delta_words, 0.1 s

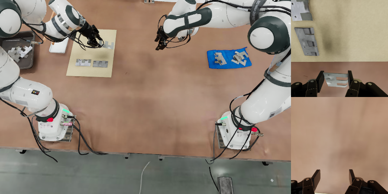R 88 935 734, -37 93 0, 7 3 -100, 62. L -275 951 757, 46 89 -1, 3 -1 100, 52. Camera 1067, 2 93 37, 100 -2 0

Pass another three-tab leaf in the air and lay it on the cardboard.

R right 40 up 2 away 1 tipaway 1 ccw 2 tipright 1 open 1 L left 24 down 10 near 5 tipnear 1 ccw 1 tipright 7 close 20
